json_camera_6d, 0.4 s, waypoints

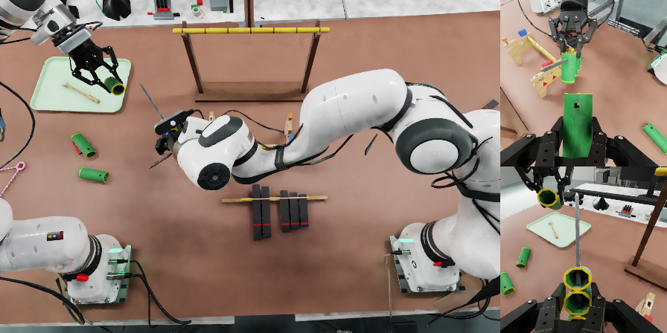R -241 -109 905, -47 -38 80, 81 -54 22, 40. L -412 -245 899, 48 68 55, -72 67 -19, 40. Camera 1039, -2 -36 -93
{"right": {"position": [-0.241, -0.109, 0.905], "rotation": [-0.351, -0.747, -0.564, 0.811, -0.544, 0.216], "gripper": 0.040}, "left": {"position": [-0.412, -0.245, 0.899], "rotation": [0.499, 0.300, -0.813, -0.718, 0.668, -0.195], "gripper": 0.040}}

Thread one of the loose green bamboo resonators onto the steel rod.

{"right": {"position": [-0.185, -0.133, 0.880], "rotation": [-0.307, -0.686, -0.660, 0.794, -0.566, 0.220], "gripper": 0.000}, "left": {"position": [-0.342, -0.306, 0.842], "rotation": [0.377, 0.151, -0.914, -0.736, 0.648, -0.196], "gripper": 0.000}}
